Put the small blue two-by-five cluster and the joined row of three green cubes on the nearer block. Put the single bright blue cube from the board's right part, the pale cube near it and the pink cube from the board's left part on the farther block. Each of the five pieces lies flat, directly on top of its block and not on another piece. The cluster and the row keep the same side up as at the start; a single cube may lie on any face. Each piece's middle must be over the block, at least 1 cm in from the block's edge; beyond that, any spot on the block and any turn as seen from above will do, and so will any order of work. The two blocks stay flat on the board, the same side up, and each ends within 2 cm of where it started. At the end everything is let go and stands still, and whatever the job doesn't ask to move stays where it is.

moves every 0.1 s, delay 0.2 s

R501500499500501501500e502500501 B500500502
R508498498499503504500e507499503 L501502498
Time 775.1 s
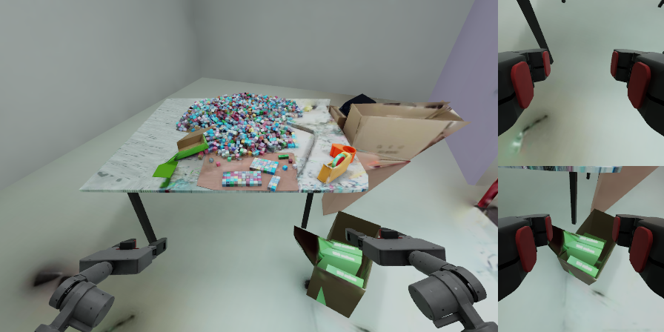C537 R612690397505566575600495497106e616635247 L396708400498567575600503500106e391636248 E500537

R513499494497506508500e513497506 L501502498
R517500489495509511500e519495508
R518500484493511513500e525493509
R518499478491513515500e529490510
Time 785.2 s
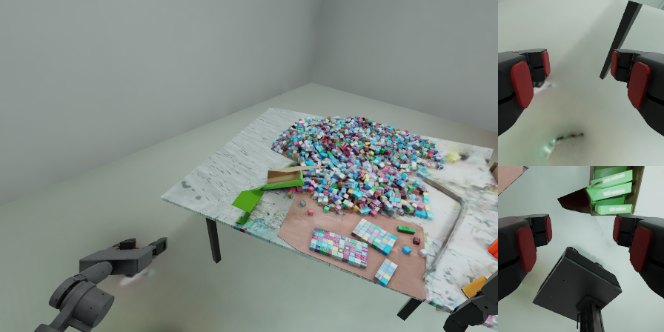C537 R635675299499600499555500417106e663601249 L391709396498567575600503500106e387637245 E500537

B520501514
B520501514
B520501514
B521501514
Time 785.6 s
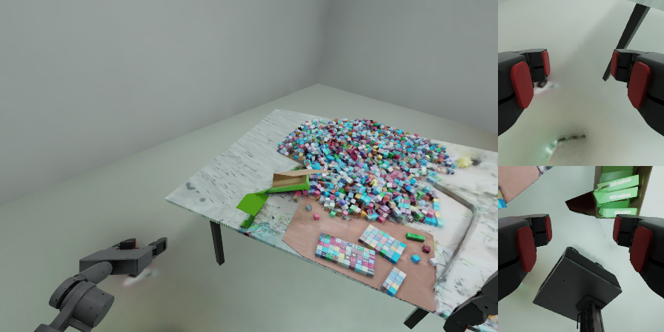C537 R639673296499600499555500416106e667600246 L395708395498567575600503500106e391636244 E500537

B521502514
B521502514
B521502514
B520501514
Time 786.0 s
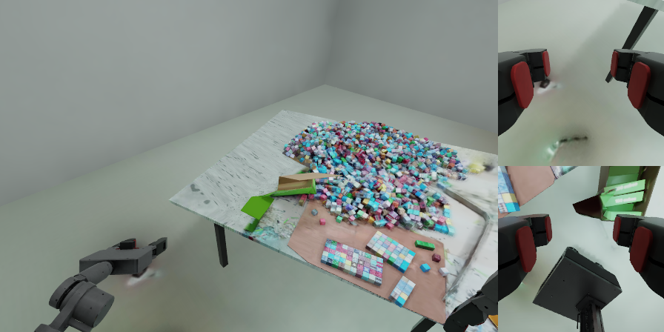C537 R636675296499600499555500416106e664601246 L393709395498567575600503500106e388637244 E500537

B520501514
B520501514
B521501514
B521501515
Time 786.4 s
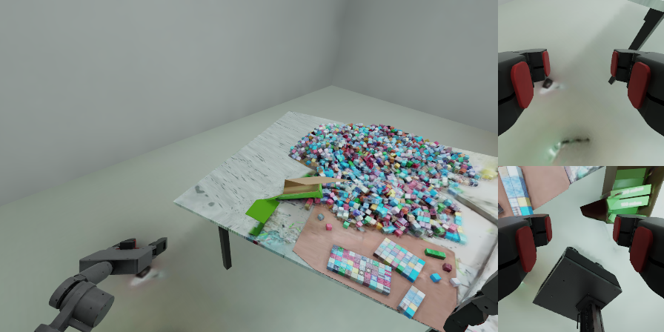C537 R639674298499600499554500416106e666601248 L396708399499567575600503499106e390637248 E500537

B521501514
B521501514
B521501514
B520501514
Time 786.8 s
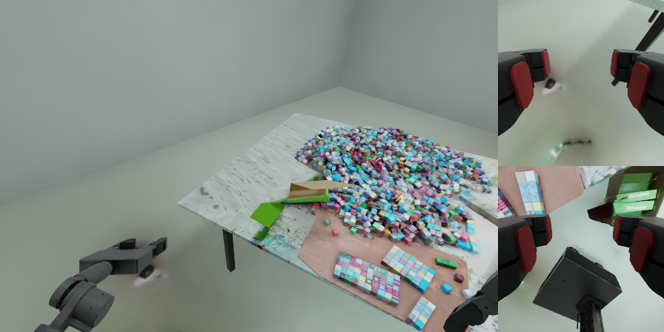C537 R637673299499600499555500417106e665599249 L393707397498567575600503500106e389635246 E500537

B520501514
B520501514
B521501515
B521501515
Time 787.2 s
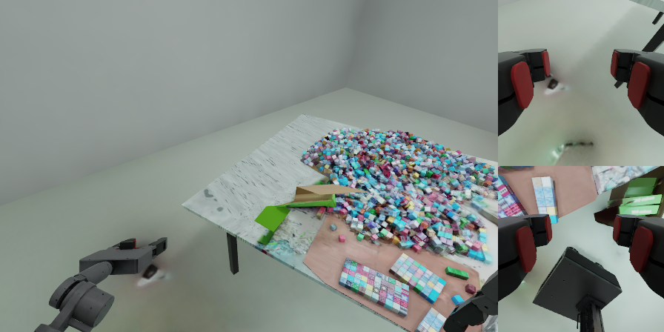C538 R637677298499600499555500416106e664603248 L393711397498567575600503500106e388639246 E500537

B521501514
B521501514
B521501514
B521501514
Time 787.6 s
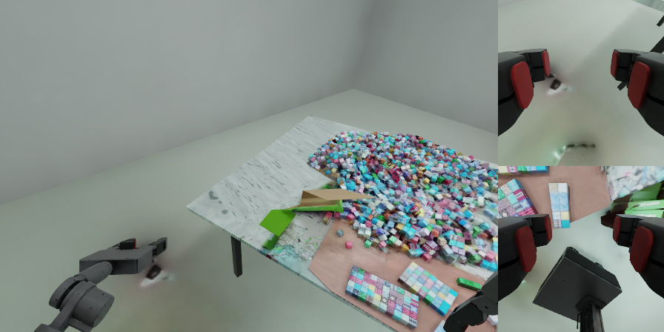C537 R640678302499600499555500416106e668604251 L396712400498567575600503500106e392640249 E500537

B521501514
B521501514
B515501511
B510501507
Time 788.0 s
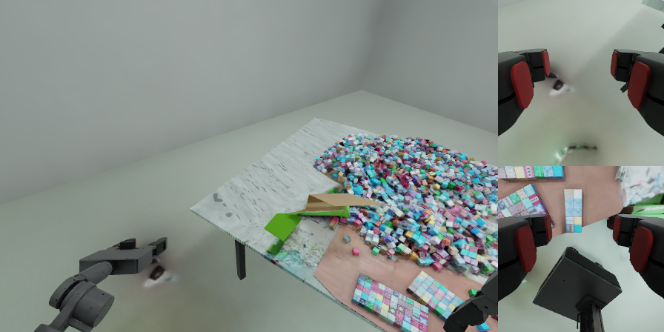C537 R634675296499600499555500417106e662602246 L390710394498567575600503500106e386638242 E500537

B506501504
hold
hold
hold
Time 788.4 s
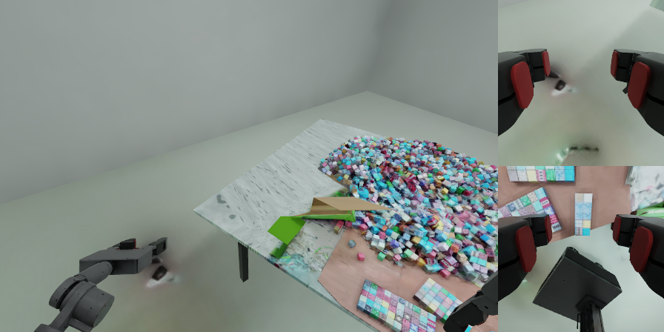C537 R637677294499600499554500416106e664603244 L394711395498567575600503499106e388639243 E500537

hold
hold
E206542
E206542
E252515
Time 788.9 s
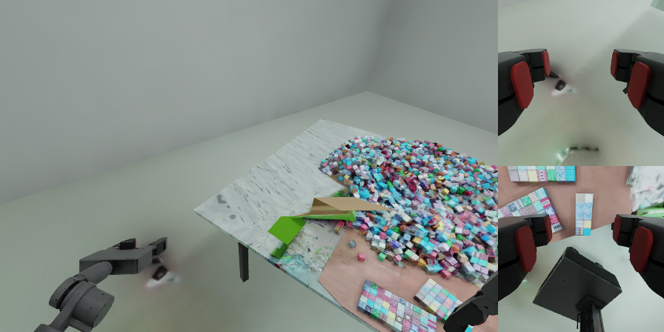C537 R637677294499600499554500416106e664603244 L394711395499567575600503499106e388639243 E494538

E323501
E394501
E465500
hold
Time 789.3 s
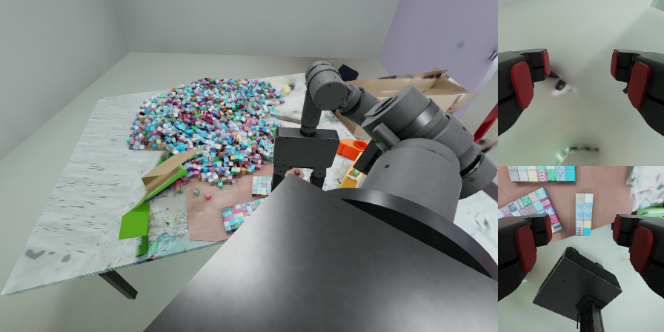C545 R539673381500600499600500492106e596600371 L311707250440567544562503578106e427636153 E447546

hold
hold
R498508504500501500500e500503498
R497527515499505500500e506509491
R503542525500507500500e513513485
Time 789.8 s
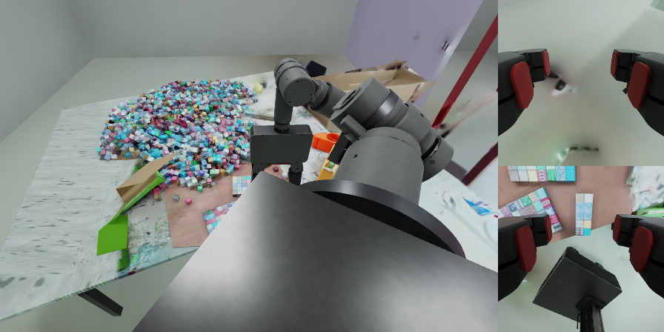C545 R521674386500600499600500503106e580600381 L310707227435567537552503585106e437636145 E441546

R508536524501505499500e512510486
R505516512e505504494
R502503502
hold
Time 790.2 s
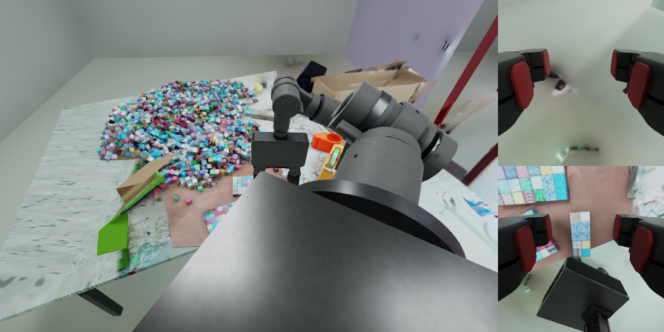C545 R524686394501600500600499496106e583603377 L310707227435567537552503585106e437636145 E441546

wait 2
R500506499500500500466
R500511497500500500466
R500513497500499500510
R499512498500499500508
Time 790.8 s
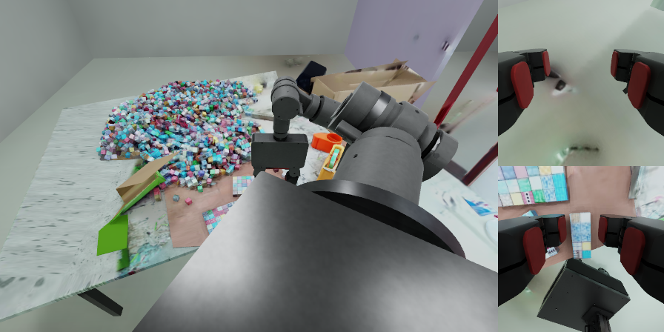C545 R523689393501600500600499495070e583604376 L310707227435567537552503585106e437636145 E441546

R499513499
R500513500
R500513500500500500512
R500513500
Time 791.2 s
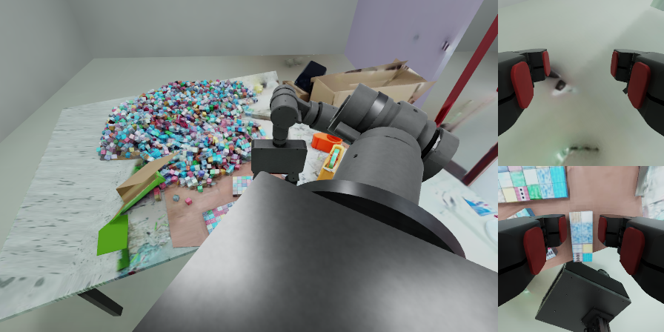C545 R523693393501600500600499496070e584605375 L310707227435567537552503585106e437636145 E441546

R500510500
R500507500500500500508
R500504500
R501503500
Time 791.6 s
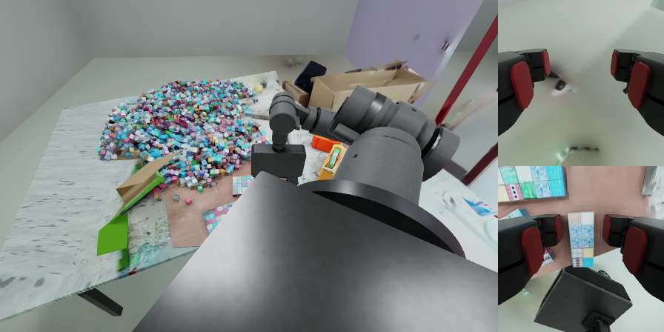C545 R523698393501600500600499496077e585606373 L310707227435567537552503585106e437636145 E441546

R500504500500500500460
R500505500500500500460
R500503500500500500469
R500501500500500500495
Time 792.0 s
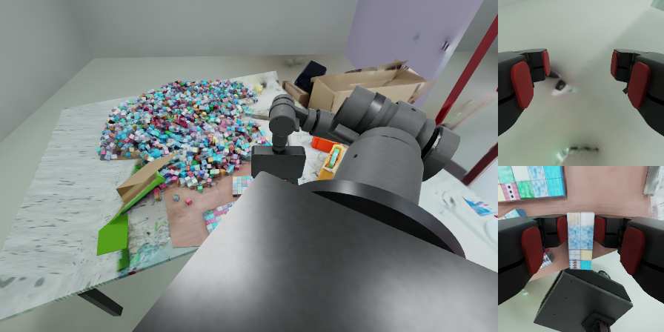C545 R523700393501600500600499496017e586607373 L310707227435567537552503585106e437636145 E441546

R501495500
R500489500
R500488500
R500488500
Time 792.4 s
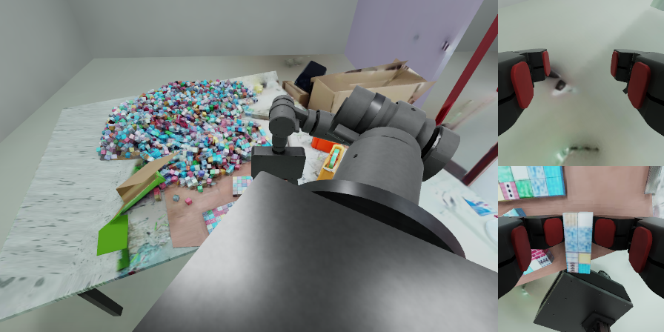C545 R523699392501600499600499496010e585607373 L310707227435567537552503585106e437636145 E441546

R500487500
R500486500
R500485500
R500491500e496503500
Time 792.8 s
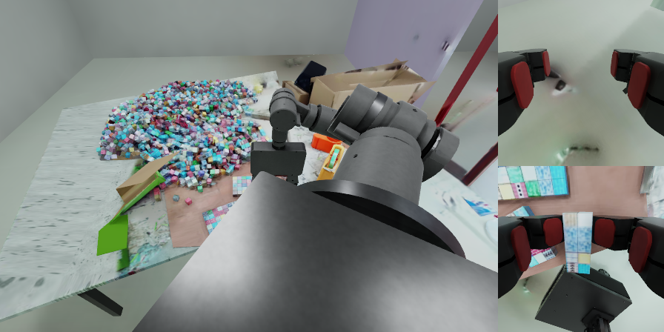C545 R522693392500600499600500497009e584606374 L310707227435567537552503585106e437636145 E441546

R500491500e496503500
R500488500
R500486500
R500486500
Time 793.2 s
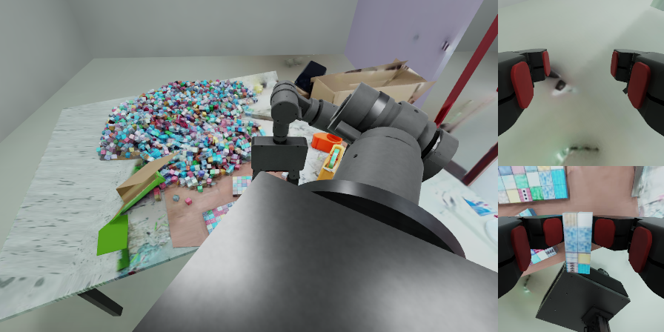C545 R522689392501600499600499497009e583605376 L310707227435567537552503585106e437636145 E441546

R500490500
R500496500
hold
hold
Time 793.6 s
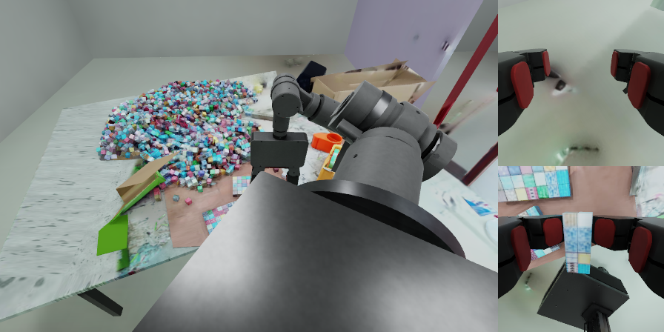C545 R522685392500600499600500497009e581605377 L310707227435567537552503585106e437636145 E441546

hold
R493503497499499501497e495502500
R473509490497495501497e479507502
R448513482496490501497e456511506
R427512477496486502497e438510507
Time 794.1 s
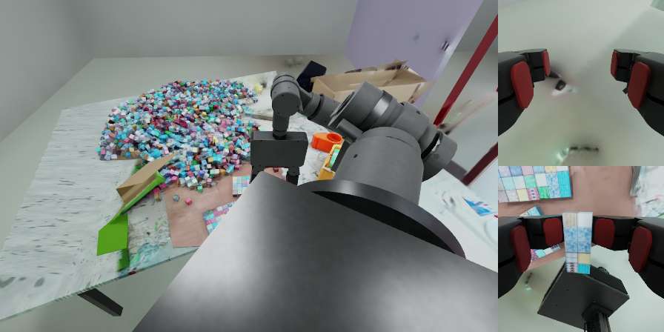C545 R519686391501600498600499499009e575605378 L310708228435567537552503585106e437636145 E441546

R419506478498483502497e428503506
R418498483501482501497e424494505
R425490491504483500497e428486503
R441487496505486500497e443484500
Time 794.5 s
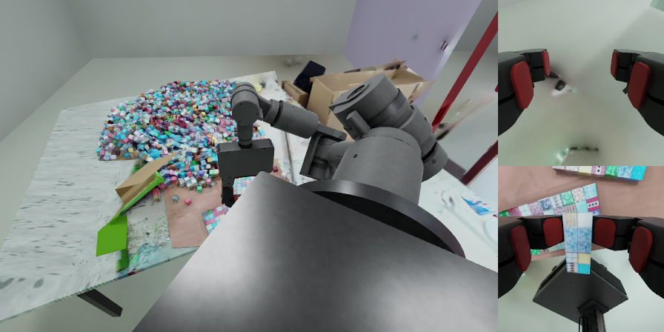C545 R487689382500600494597501522009e551607380 L310708227435567537552503585106e438636145 E441546

R464489500504492500497e466487500
R485495500502497500497e487495500
R498499500
hold
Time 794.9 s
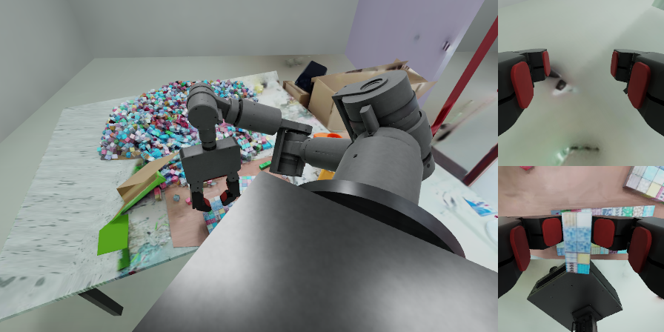C545 R469685380500600499594501535009e533602380 L310708227435567537552503585106e437636145 E441546

hold
hold
hold
R500505500
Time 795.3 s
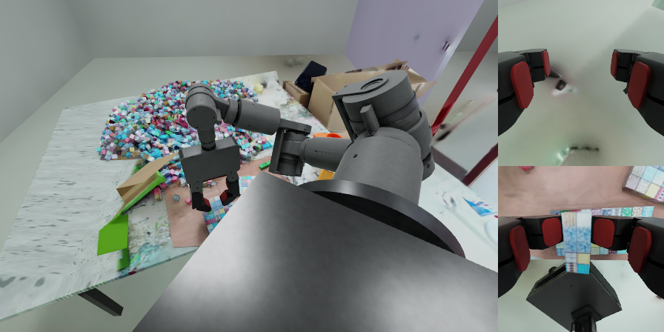C545 R469685381500600499594500535009e532602380 L310708227435567537552503585106e437636145 E441546

R501510500
R502512499
R501512500
R500512500
R500512500
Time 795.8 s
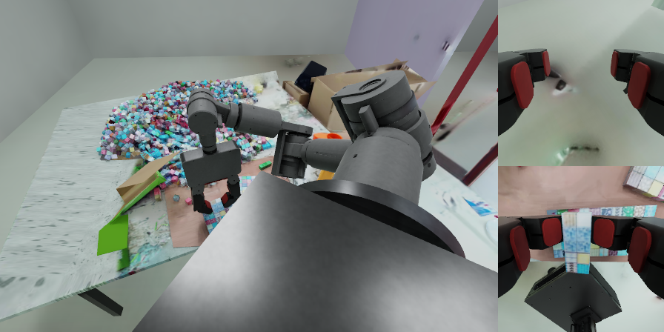C545 R470689380501600500594500535009e533604380 L310708227435567537552503585106e437636145 E441546

R500510500
R500507500
R500504500
R500502500
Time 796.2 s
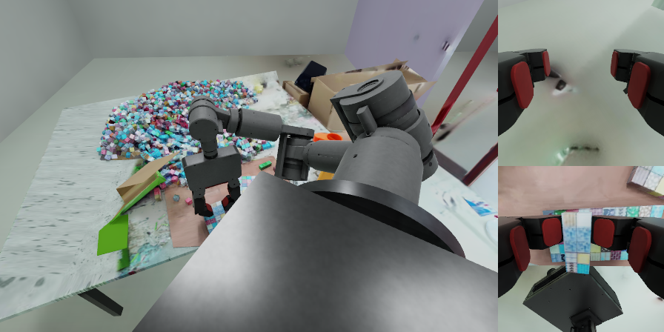C545 R470694380501600499594500535009e535605379 L310708227435567537552503585106e437636145 E441546

R499498500500500500540
R499494500500500500540
R500492500500500500540
R500491500499500500540
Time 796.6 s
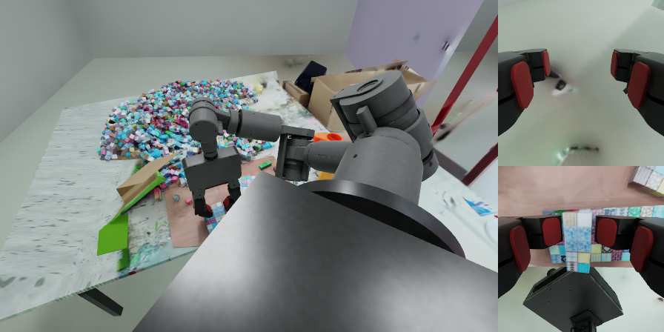C545 R470694381500600500594500535035e535605379 L310708227435567537552503585106e437636145 E441546

R500489500500500500540
R500487500500500501528
R501490500500500500514
R500489500
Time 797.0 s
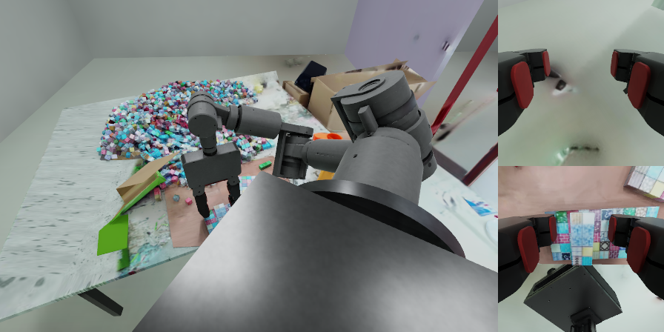C545 R470690381500600499594500535100e534604380 L310708227435567537552503585106e437636145 E441546

R499487499
R500486499
R500491500
R500491500
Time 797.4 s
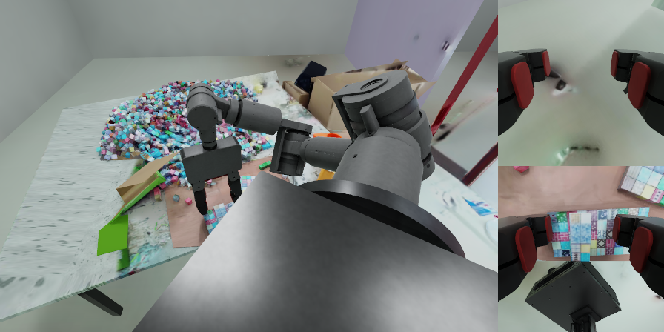C545 R471684382501600500594499535106e532602381 L310708227435567537552503585106e437636145 E441546

R500487500
R500485500
R500491500
R500497500
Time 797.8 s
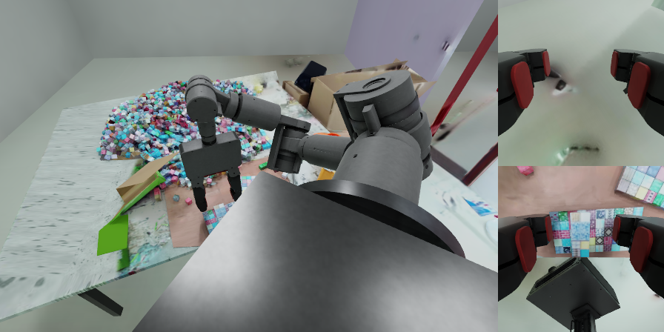C545 R471680382501600500594499535106e531600382 L310708227435567537552503585106e437636145 E441546

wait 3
R501502502e504501501
R506506508499499501500e512501504
R513510518498498501500e523501507
R519514527498497502500e531500509
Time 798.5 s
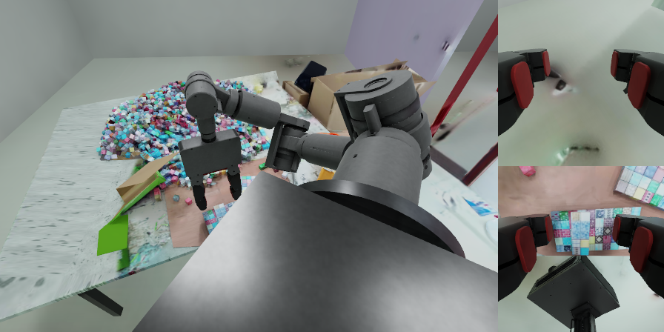C545 R471679382500600499593500536106e532599382 L310708227435567537552503585106e437636145 E441546

R525516536498496502500e539498510
R531516544499496503500e544495510
R537514551501496504500e549492508
R544511559504496503500e551488507
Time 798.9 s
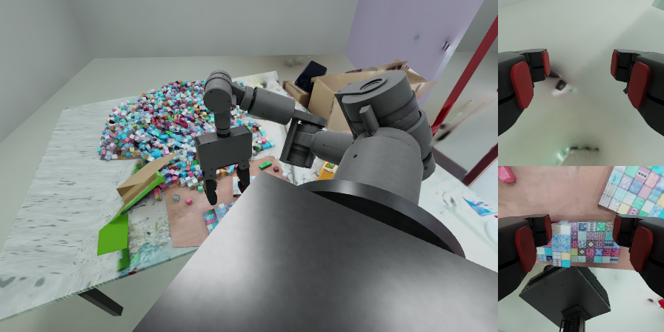C545 R480685394498600496591504541106e545599386 L310708227435567537552503585106e437636145 E441546

R547505563505496502500e549484505
R548500564507495503500e547481503
R548495563508495502500e545480500
R546491557508495501500e536480500
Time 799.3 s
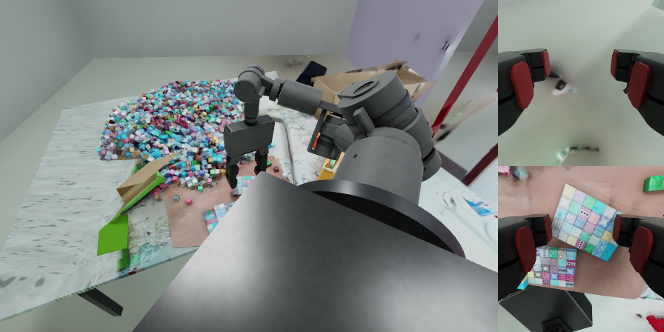C545 R500688423492600503588505548106e568593388 L310708227435567537552503585106e437636145 E441546

R539488549508495501500e530482498
R530490537506496500500e521485498
R518493521504498499500e511490500
R507497508e504496500
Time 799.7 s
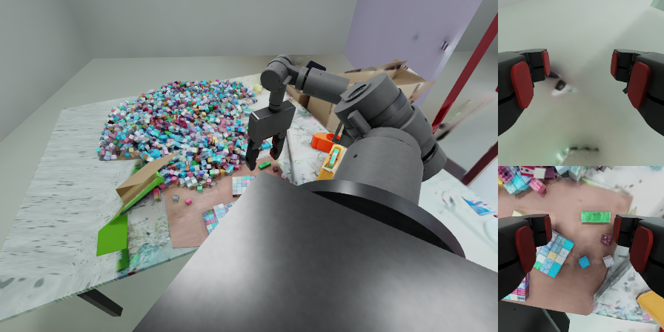C545 R517684444491599513584501554106e581586388 L310708227435567537552503585106e437636145 E441546

hold
hold
hold
hold
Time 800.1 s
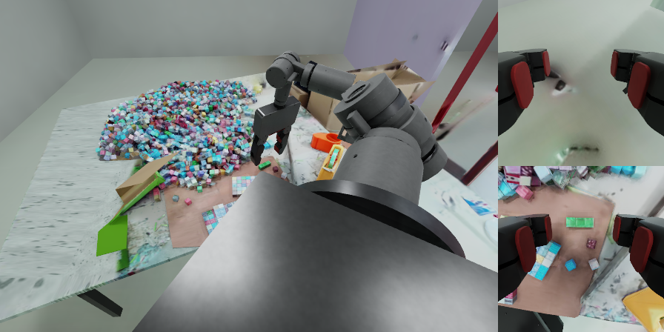C545 R519683446491598515584499554106e583584388 L310708227435567537552503585106e437636145 E441546

R500505500500500500489
R499511501500501500489
R498513501500501500509
R497512501500500500506
R497512501
R497513501500501500508
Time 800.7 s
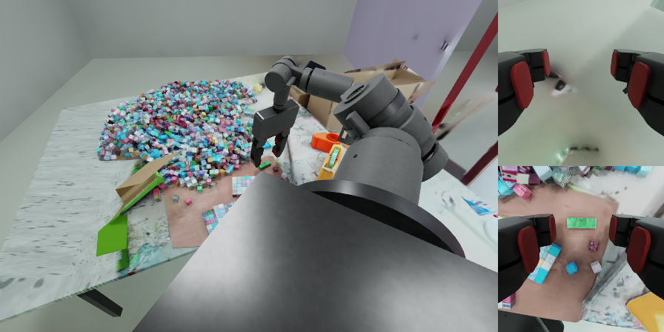C545 R518688446491598515584500554087e582586388 L310708227435567537552503585106e437636145 E441546

R498513501500500500508
R499512501e499498501
R499513501500500500505e499497501
R499513502500500500510
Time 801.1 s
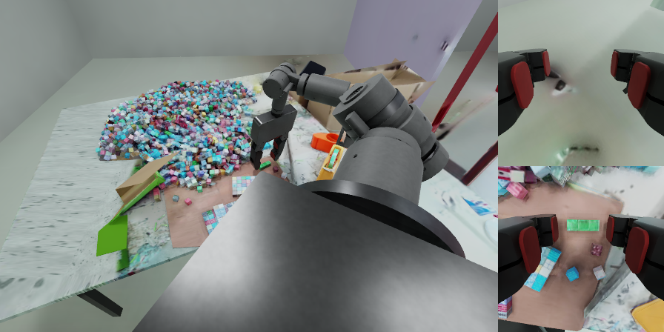C545 R517693446491598515584500554090e581587387 L310708227435567537552503585106e437636145 E441546

R499509502
R499506501
R500505501500500500509
R500504500
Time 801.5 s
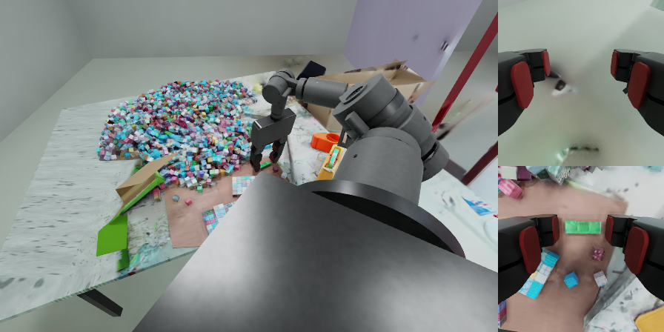C545 R516697447491598515584500554100e581587387 L310708227435567537552503585106e437636145 E441546

R500504501500500500460
R499504501500500500460
R499503500500500500460
R500502500500500500468e500494502
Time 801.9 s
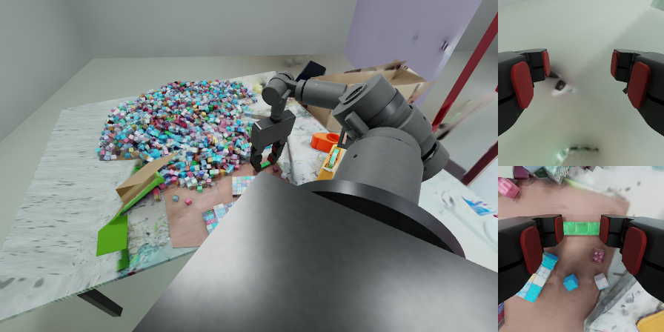C545 R516699447491598515584500554054e580587387 L310708227435567537552503585106e437636145 E441546

R501495499500500500483e502490503
R500489497499500500483
R501487499500500500483
R501488498
